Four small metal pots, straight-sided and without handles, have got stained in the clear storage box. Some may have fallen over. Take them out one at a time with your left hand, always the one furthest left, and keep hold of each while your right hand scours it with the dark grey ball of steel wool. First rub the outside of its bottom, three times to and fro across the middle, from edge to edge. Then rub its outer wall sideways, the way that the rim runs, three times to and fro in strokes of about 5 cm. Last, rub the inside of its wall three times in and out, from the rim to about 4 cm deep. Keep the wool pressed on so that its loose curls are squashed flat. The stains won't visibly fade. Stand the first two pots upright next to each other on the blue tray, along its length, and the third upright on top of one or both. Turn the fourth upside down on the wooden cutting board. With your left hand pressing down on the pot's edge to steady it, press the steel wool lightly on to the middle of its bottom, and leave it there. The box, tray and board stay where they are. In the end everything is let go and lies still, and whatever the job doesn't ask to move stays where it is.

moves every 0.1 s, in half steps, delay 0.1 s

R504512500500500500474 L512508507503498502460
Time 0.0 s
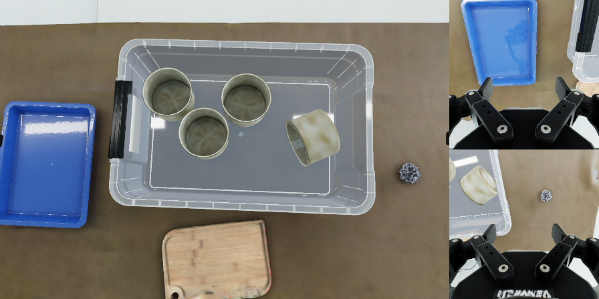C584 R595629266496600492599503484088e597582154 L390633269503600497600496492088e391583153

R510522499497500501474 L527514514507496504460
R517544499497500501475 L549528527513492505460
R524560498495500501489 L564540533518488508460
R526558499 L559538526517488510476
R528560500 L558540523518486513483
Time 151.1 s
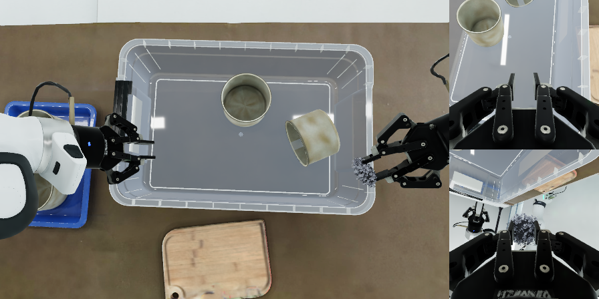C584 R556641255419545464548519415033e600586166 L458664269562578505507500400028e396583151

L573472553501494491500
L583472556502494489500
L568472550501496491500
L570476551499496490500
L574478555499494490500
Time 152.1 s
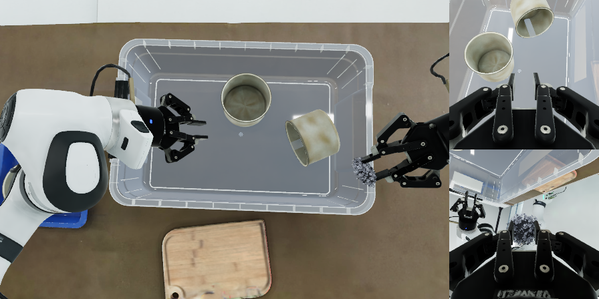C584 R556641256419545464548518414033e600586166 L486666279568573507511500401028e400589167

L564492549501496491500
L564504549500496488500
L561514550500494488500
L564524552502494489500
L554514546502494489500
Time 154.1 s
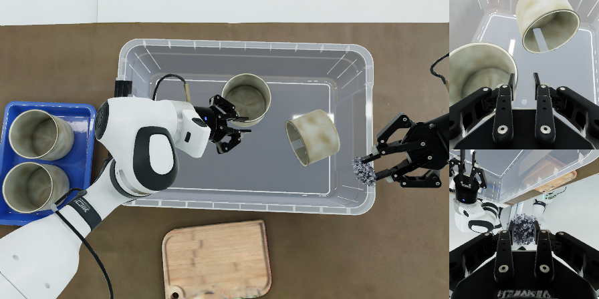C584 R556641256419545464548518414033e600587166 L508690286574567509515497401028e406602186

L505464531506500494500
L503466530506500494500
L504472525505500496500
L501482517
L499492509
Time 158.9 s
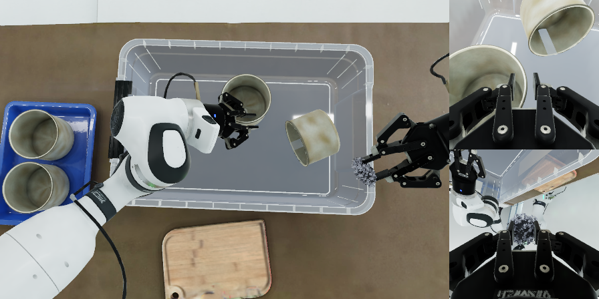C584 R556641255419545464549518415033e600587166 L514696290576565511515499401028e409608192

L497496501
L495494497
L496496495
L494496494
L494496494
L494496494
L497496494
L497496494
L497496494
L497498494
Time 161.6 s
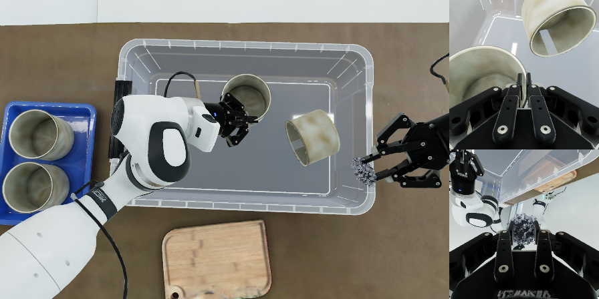C584 R556641255419545464549518415033e600587166 L514696290576565511515499401008e409608191

L499500502500498500492
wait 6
L499494502
L500486500
L502464497
L503442495
L508420479504502498492
L511408462505504496492
L511414453505506496492
L511416442507508492492
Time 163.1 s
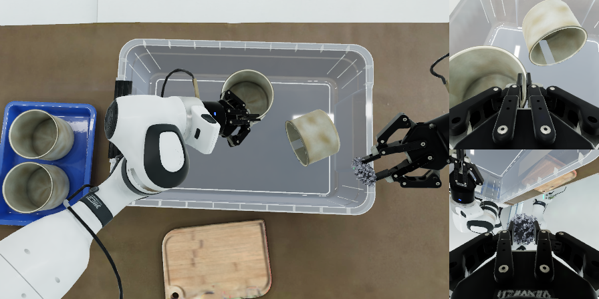C584 R556641255419545464549518415033e600587166 L515684288577563514516502401008e408603186

L512420437509512489492
L512420433513514487492
L507440449513512489492
L508440447513514489492
L510434443516514489492
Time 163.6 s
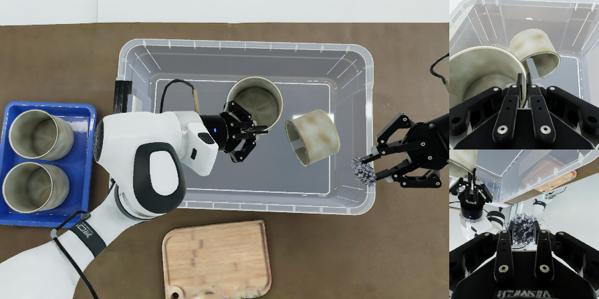C584 R556641255419545464549518415033e600587166 L517671278581557514513506401008e406595177

L514424436518514485492
L512436449516512489492
R503496506 L512432444516512489492
R506492513 L514426441519514488492
R509488519 L517418436521514484492
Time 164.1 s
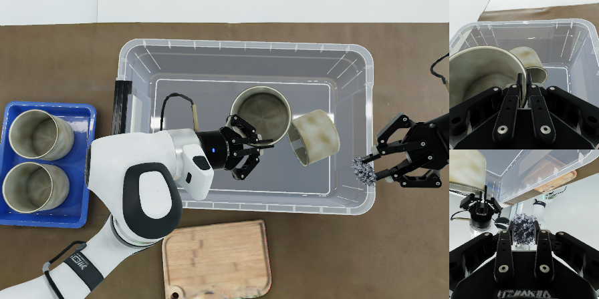C584 R556641256419546464549519415033e600587167 L519661269586549516510514401008e404590168

R509490517 L513432447517512487492
R513488529 L512430444519512488492
R516484540 L514424441520512486492
R519480551 L518414434522514483492
R515484541 L515428446519512488492
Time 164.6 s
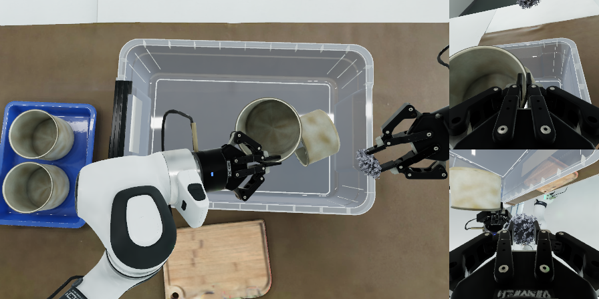C584 R558638261419546464548519414033e601588170 L522650260590540517508523403008e404586158

R490500529 L515426444519512488492
R466514515 L517422440520512486492
R449522504 L520416435522512483492
R452520502 L516430445520510486492
R451522497 L515434446519510488492
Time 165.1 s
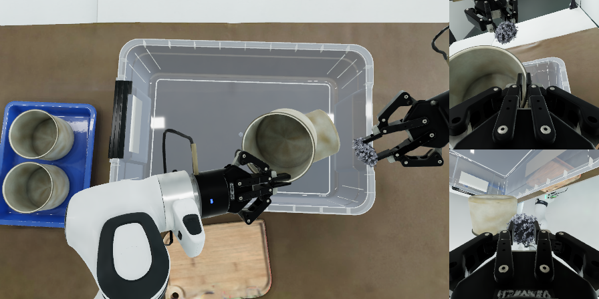C584 R554640264419545462550518415033e600591175 L524640250593531517507532405008e404583147

R455524490 L515436451518510490492
R460524486 L519438453516510489492
R464522483 L518442457515508490492
R469516482 L518450462514508492492
R473512482 L519456465512508491492
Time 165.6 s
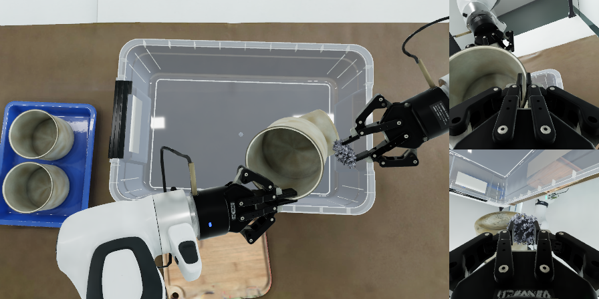C584 R548643264419545461550517415033e599591175 L525633245595526518507537408008e404582139

R479508481503506499490 L518460469511508493492
R479504481504506500490 L517462471511508493492
R480504479504506500490 L517462471510508492492
R480504479504504500490 L517460471510510492492
R481504477505504499490 L518460469510510492492
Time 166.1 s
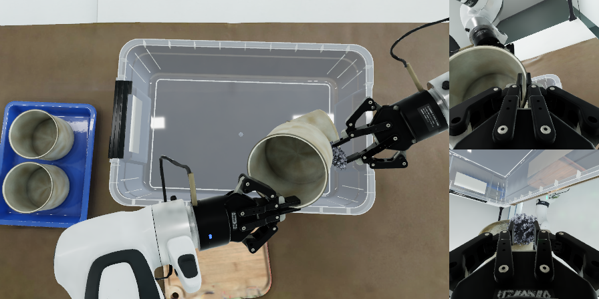C584 R545645263419544461550517415033e598591175 L525630242595524519508540409008e404582135

R484502479505504499490 L517464475509508493492
R488500481505504499490 L515468479508508495492
R491500483505504499490 L516472481508508495492
R493500484505506499490 L515474483508508495492
R495500485505506499490 L515474483508508495492
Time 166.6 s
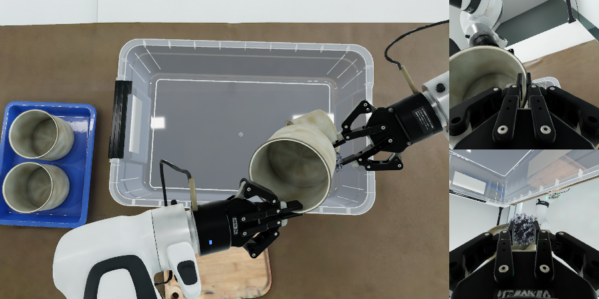C584 R544646262419544461550517415033e598590174 L526629240596523518508542409008e404582133

R496500484504504500490 L515474483506508494492
R494498483 L512476488505506496492
R496500484 L509480493
R499504490 L504486500
R500506496 L502492504
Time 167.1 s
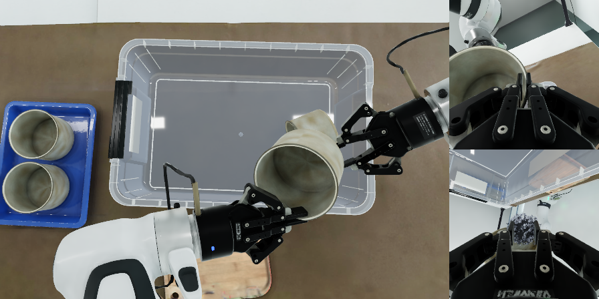C584 R543645261419545463549518415033e597589171 L527626238597521516505544410008e404582132

R502506501 L503496506
R500504504 L503498506
R501502505 L504500505
R501500505 L505502503
R501500505 L503502502
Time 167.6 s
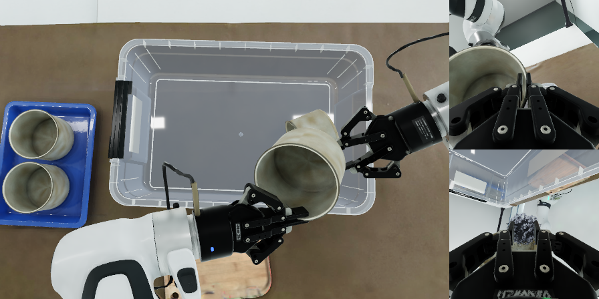C584 R543646260418545464548519414033e597588170 L527625238597520516506545411008e404582132

R501500505 L503504502
R501500505 L502504504
R501500505 L502504504
R501500505 L502504504
R501500505 L502504504
R501500505 L503502502
R501500505 L503502502
R501502505
hold
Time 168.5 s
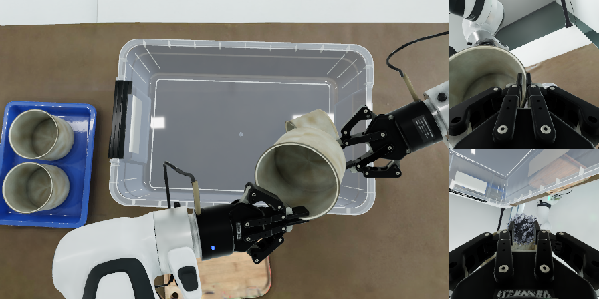C584 R543646260418545464548519415033e597588170 L527625238597520516505544410008e404582133

hold
hold
R502498497
R500496496
R500496496
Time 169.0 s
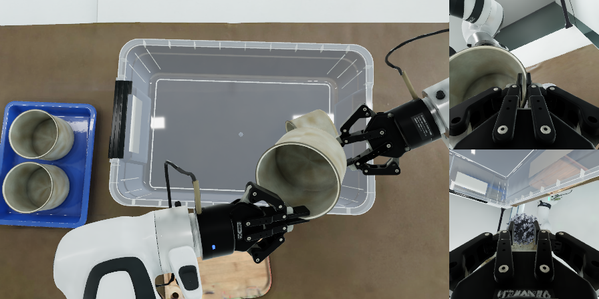C584 R543646261418545464548519415033e597589171 L528625238597520515505544410008e404582133

R500496496
R502498497
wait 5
R488490477 L500500500498500503492
R477478456 L500502500495500504492
R476468446 L500502500494500506492
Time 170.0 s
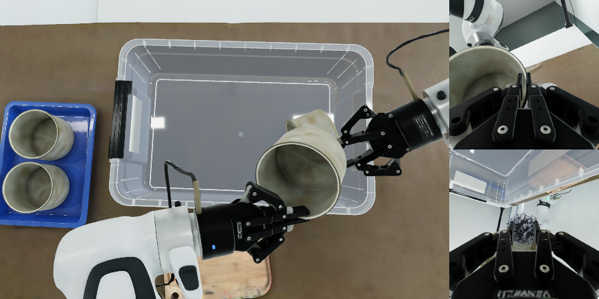C584 R543645260419544463549519415033e597588170 L528625238597520516506544410008e404582133

R477462440 L500502500491500507492
R487470443 L500502500491500507492
R498484452 L500500500492502505492
R482494483 L500502500495502504492
R465500507 L498504499495502504492
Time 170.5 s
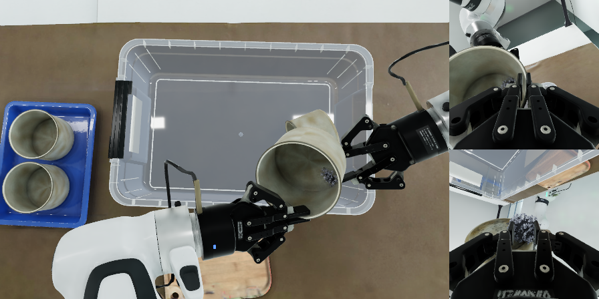C584 R541640254419545462550519415033e597586165 L528625238596522515505543410008e404582133

R445500535 L497506501
R426500554 L497506501
R414498570 L497506501
R411496580 L497508501
R411494584 L497508501
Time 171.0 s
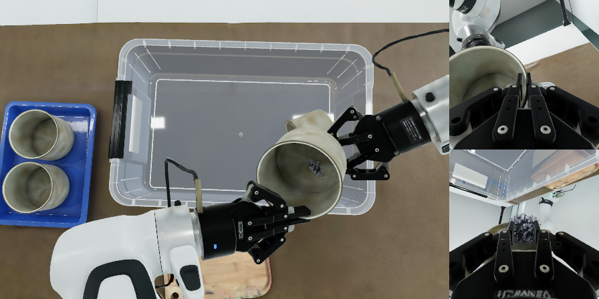C584 R534641260419545464549519415033e596588169 L528625238596523515504542409008e404582133

R413492588 L500506500
R455494545 L501506498
R495494501 L501504498
R530494462
R552490436 L500498496
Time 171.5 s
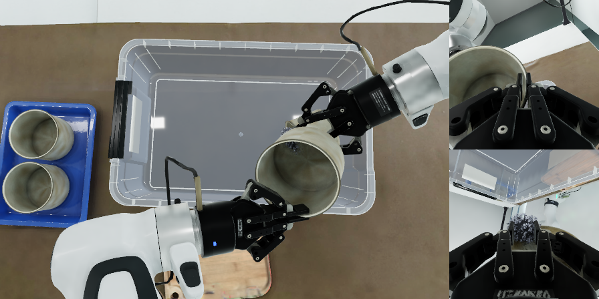C584 R527642269419545463549518415033e594592177 L527626239596524514504541409008e404582134

R563490417 L500496496
R569494403 L499496497
R568498396 L498494499
R567500391 L498494499
R524498433 L498496499
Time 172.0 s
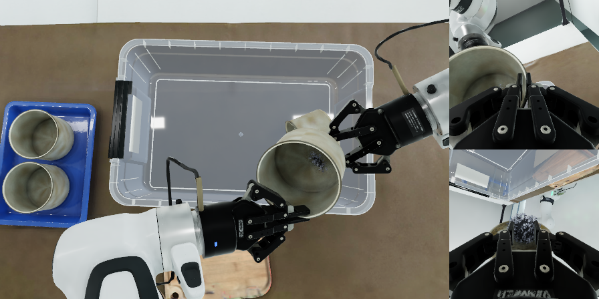C584 R538641260418543463548518414033e596589170 L528626238596524514503541409008e404582134

R482496475 L497496501
R448498513503498495490 L496498502
R427498538503498495490 L495500501
R413496558 L496500500
R408494569
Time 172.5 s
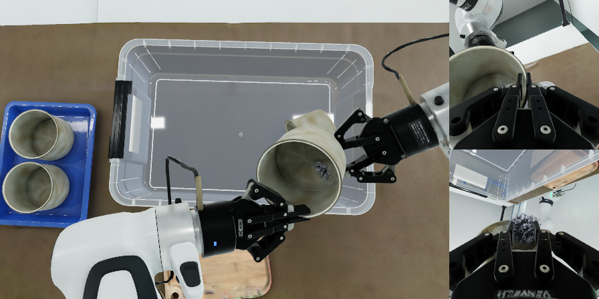C584 R536641260418545465548519414033e596588168 L528625239596523514503541409008e404582134

R409492579 L500504496
R411490584 L500504496
R453492544 L500504496
R493494500 L500504496
R530494462 L500504496
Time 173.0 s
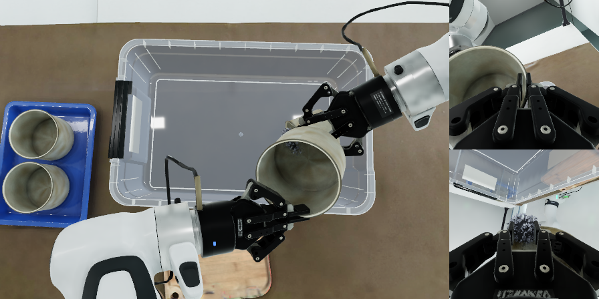C584 R526642269419546463549518415033e594592177 L528625239596523514503541409008e404582134

R552490436
R565492418
R570494405 L496496502
R570498397 L496496502
R566502393 L496496502
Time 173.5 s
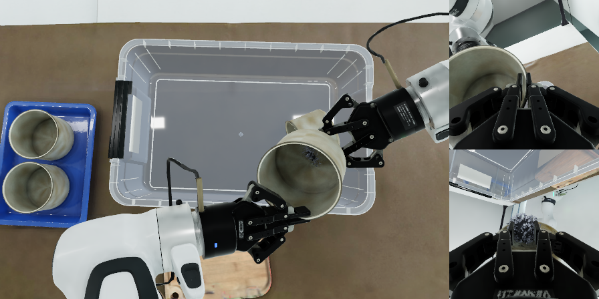C584 R535641263418544463548518414033e596589172 L528626238596524514503541409008e404582134

R524502435 L496496502
R483500478 L498498503
R449500516505496496490 L498500503
R427502541504496498490 L497502505
R416500560 L499504502
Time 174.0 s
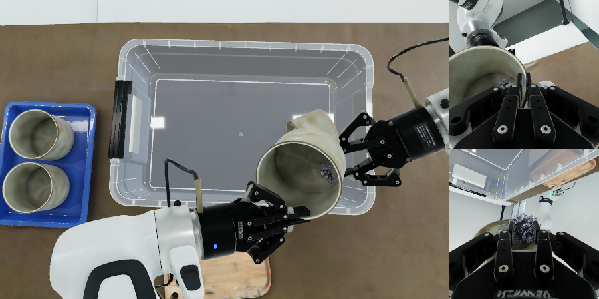C584 R538640257418545464547519414033e597587167 L527625239596524515504542409008e404582133

R411498573 L503506499
R410496582 L505506496
R412494585 L505506496
R456494544 L505504496
R497494501 L506502497
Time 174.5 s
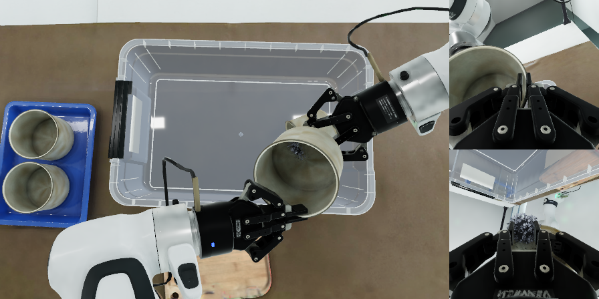C584 R526642269419545463549519415033e594591175 L527626239596524515504541409008e404582133

R531492463 L506498497
R549490441 L504492500
R545492440 L502492504
R541494434 L501492505
R535498433 L501492505
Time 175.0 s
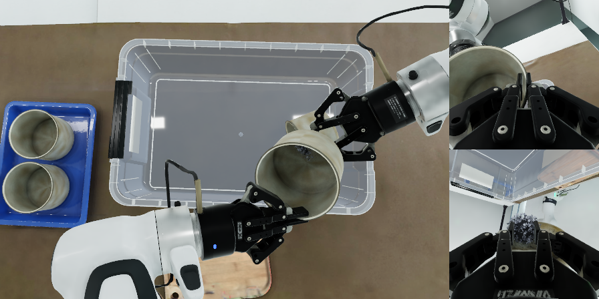C584 R532641265418544463548518414033e595591174 L527627238596525514503541409008e404582133

R532502433 L501492505
R529502436 L501492505
R523502446 L500494504
R518502450503498495490 L500496504
R518504455503498495490
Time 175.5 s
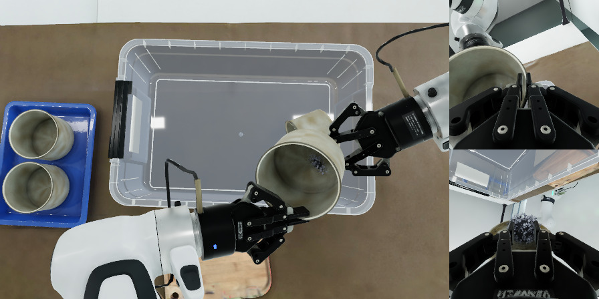C584 R536640260417543464547518414033e597588169 L527626238596524514503541409008e404582133

R518504455503498495490
R518504455503498495490
R519504456503498495490
R519504456503498495490
R514504460505498496490
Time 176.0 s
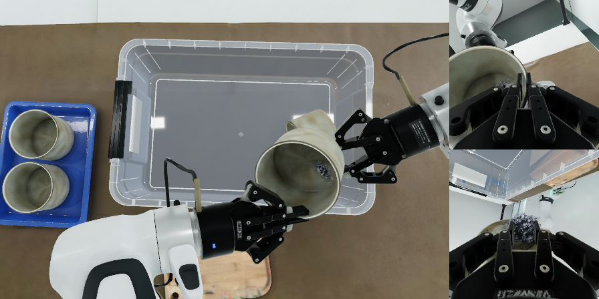C584 R539641257417543464547518413033e597587166 L527625238596524514504541409008e404582133

R511504465505496496490
R508504467503496495490
R506504471503496495490
R506502471503498495490
R505502473503498495490
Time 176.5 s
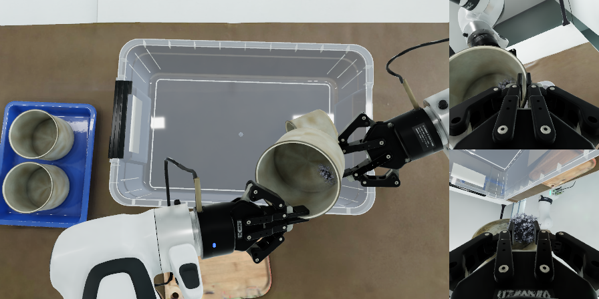C584 R540641256418543464547518414033e597586165 L527625238596524514503541409008e404582133

R504500474
R501500482
R499498490
R495498497 L499506502
R495498501 L499506502
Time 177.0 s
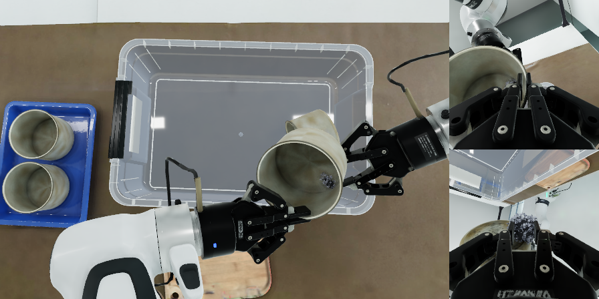C584 R541641252419546464548518414033e597585162 L528625238596523514503541409008e404582134

R495498501 L499508502
R494498503 L499508502
R494498503 L497506501
R497510501505498499490 L494510499497498505492
R500520500509496496490 L489514498494498510492
R506538497517492491490 L481522493486496520492
R515552495522490487490 L472528488483496529492
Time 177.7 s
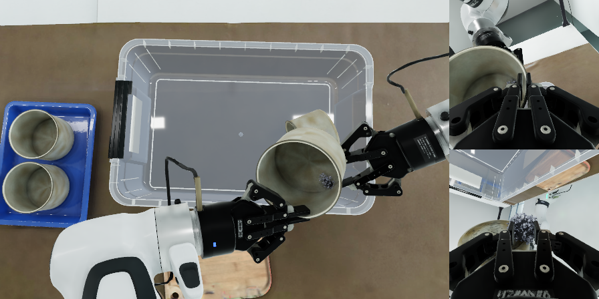C584 R541643252420548464550521416033e597584161 L527626238596525514503539408008e404582134

R518554506529488482490 L463532485478494538492
R516552516535486481490 L455528482476492544492
R505546535537484480490 L451524480474488548492
R492542549538482478490 L448518478476486549492
R473540561538480476490 L450514475476486549492
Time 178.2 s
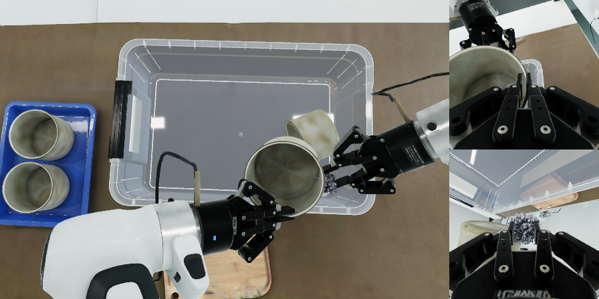C584 R541651253429562468561532427033e595584160 L521635238586550510499522403008e404582133

R461540574536480475490 L452514472476486549492
R448538581533480475490 L454514473479486548492
R437540586532478477490 L454514475480484546492
R450540580523482481490 L461508479485486537492
R444538576520482482490 L462508482488486537492
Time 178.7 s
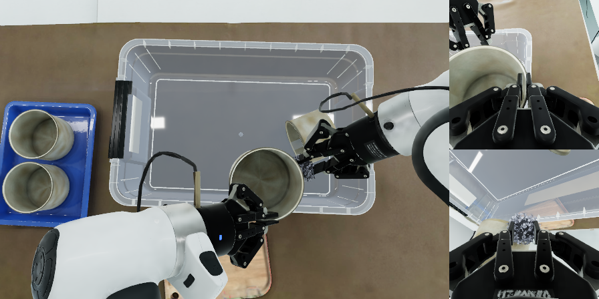C584 R531654259441577474573536442033e592584160 L516639235571570506501508400008e405582131

R437536575519482483490 L459510483487486539492
R437534572519484483490 L461512484489486538492
R425528560517484482490 L464510486489484538492
R420524553516486484490 L465512489489484538492
R439522548510492487490 L470508492492488530492
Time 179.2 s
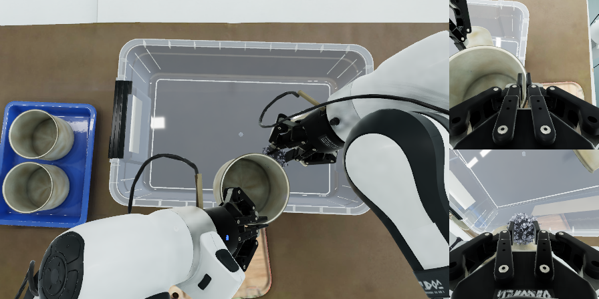C584 R518656265452585478583536457033e587587166 L512643233557582504506500400008e407582132

R448514537506498490490 L477504496493490524492
R455510529504500493490 L479502499495492520492
R468510518501502494490 L484502500497492517492
R474512508 L487498502497494512492
R479512497 L489496503500494512492
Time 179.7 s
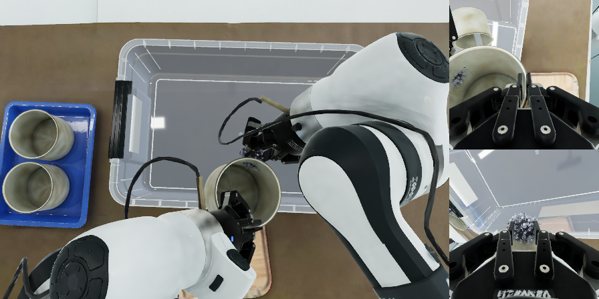C584 R509655264456588480586535463033e584588167 L510645231549587502510497401008e407583132

R481510489 L487496506501494510492
R460500497498504496490 L488494509501494510492
R440490504498504496490 L488494512502496508492
R422482510 L491496511501498505492
R455496509 L491498511
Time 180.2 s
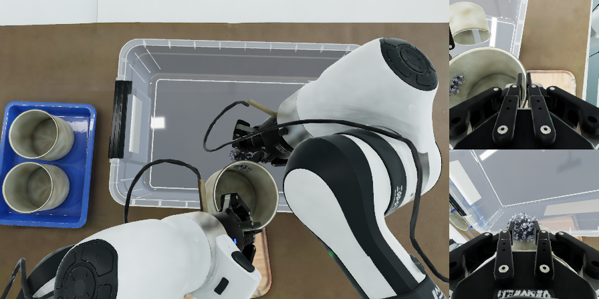C584 R503653263456588482586535462033e583588167 L509644230546589501511496401008e408583132

R494516506494502499490 L492502514
R535536493492502498490 L491502515
R563546484492502498490 L491502515
R560542482494500499490 L491500515
R569538466 L495500513
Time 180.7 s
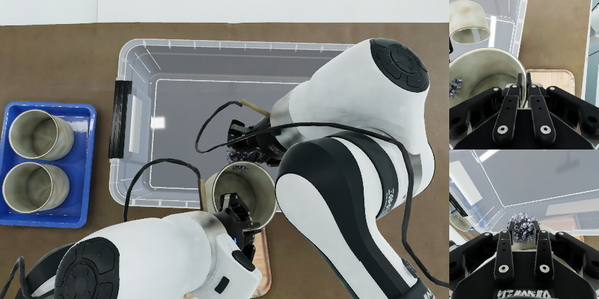C584 R505655263458589482586533462033e583588166 L509644231545589501512495401008e408583133

R571534451 L497498510
R555526451 L496498507
R516510481
R475494515497504505490 L505502496
R440484534497504505490 L505502496
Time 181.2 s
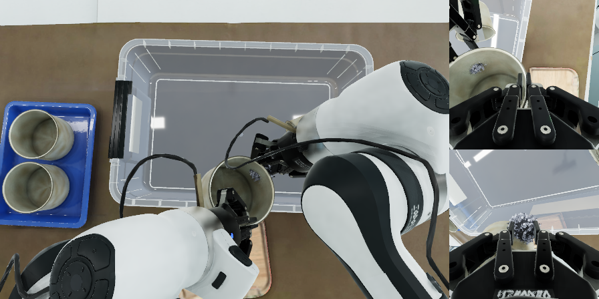C584 R513658258459590482587532462033e586585161 L507644233544590503512497401008e408583133

R416478543495502504490 L506504494
R394472542495502504490 L507504492
R379470535494502503490 L508504491
R421490516491500504490 L509504489
R466506499488500505490 L512502488
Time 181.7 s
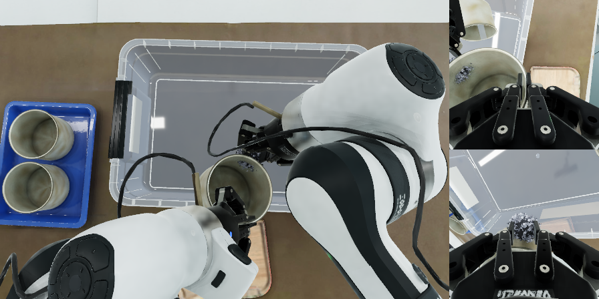C584 R505654265459590485586534462033e584587165 L507644234543590504514497401008e408583133

R504518477488500505490 L512502488
R535526465488500505490 L511502490
R555532451489500503490 L507502492
R572534438491500504490 L504500498
R536518463494502503490
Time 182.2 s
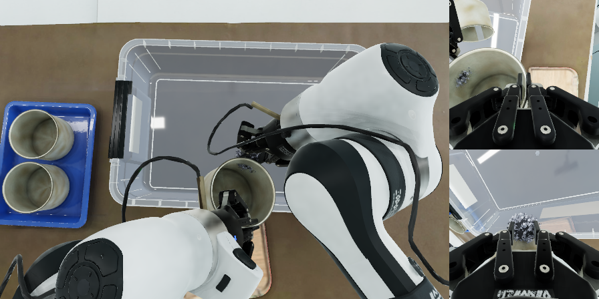C584 R509657261459589482587532462033e584587165 L508644232543590503512498401008e408583133

R495500497495502504490
R454484524 L502502497
R426480535495502504490 L503502495
R401472537495502504490 L504502493
R383470533494502503490 L506502490
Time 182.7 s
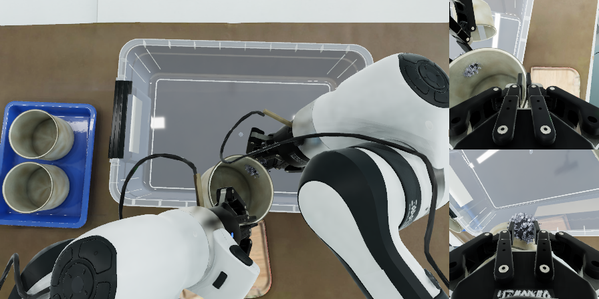C584 R510656262458589484586533462033e585586163 L507644233544590504513498401008e408583133

R424488515492500502490 L510504487
R464506497489500503490 L511504486
R505518475488500505490 L514504485
R533524464488500505490 L513504487
R553530450489500503490 L510504492
